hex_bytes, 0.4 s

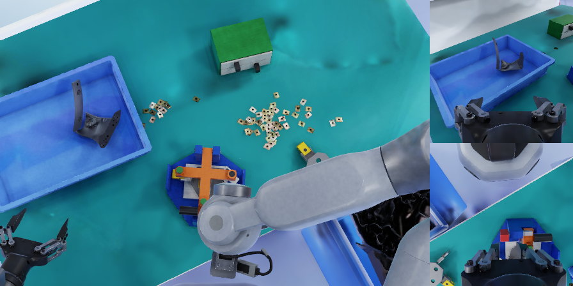R 23 1111 173, -1 98 18, -100 -3 8, 30. L -347 1115 178, 17 58 80, 98 2 -22, 90. Camera 1254, 0 96 29, 100 0 0

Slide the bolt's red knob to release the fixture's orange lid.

8337B77F68348187DDAAD800800800800800800000
